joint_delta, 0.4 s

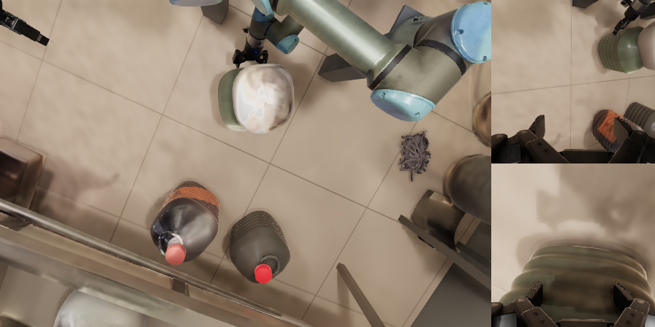R joints 164 19 88 -180 -58 220, -182 66 111, -57 -10 -81, 44 -88 -20, 88. L joints 206 -59 114 -129 -71 -65, -402 621 637, -18 -41 -89, 1 -91 42, 87. Camera -314 85 1531, -18 -14 -97, 43 -90 5

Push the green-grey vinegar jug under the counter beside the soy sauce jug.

R520502509486515512501 L500500500500500500501
